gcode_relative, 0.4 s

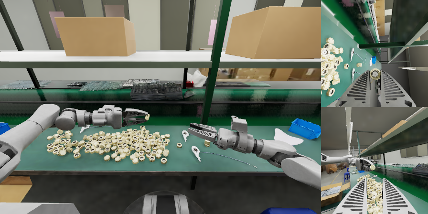R 248 -122 214, 40 91 5, 91 -40 -11, 43. L 328 106 225, 29 -94 -16, -1 -16 99, 29. Base. Camera -242 26 576, 89 0 -46, 0 -100 0

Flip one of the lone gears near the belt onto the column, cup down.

T1 G91 G1 X-22.0 Y37.5 Z23.3 A10.9 B-5.9 C2.6 S43.8
T2 G91 G1 X-46.0 Y-49.2 Z20.1 A-16.1 B6.6 C-0.3 S0.0
